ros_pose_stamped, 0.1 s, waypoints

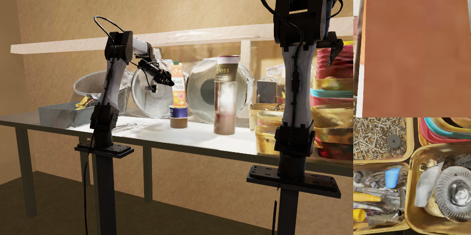R 270 -356 310, 47 -1 -88, 0 -100 1, 93. L 439 236 223, 22 -82 -54, 96 28 -3, 93. Camera -654 -284 280, 89 41 -19, 42 -91 0
right_pose: {position: {x: 0.2697, y: -0.3557, z: 0.3103}, orientation: {x: 0.970, y: -0.001, z: 0.242, w: 0.003}}
right_gripper: {position: 0.0934}
left_pose: {position: {x: 0.4389, y: 0.2364, z: 0.2226}, orientation: {x: 0.521, y: 0.705, z: -0.300, w: 0.376}}
left_gripper: {position: 0.0932}

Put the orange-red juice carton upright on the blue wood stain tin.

right_pose: {position: {x: 0.2699, y: -0.3545, z: 0.3099}, orientation: {x: 0.969, y: 0.004, z: 0.245, w: 0.002}}
right_gripper: {position: 0.0940}
left_pose: {position: {x: 0.4284, y: 0.2613, z: 0.2288}, orientation: {x: 0.508, y: 0.709, z: -0.308, w: 0.380}}
left_gripper: {position: 0.0936}
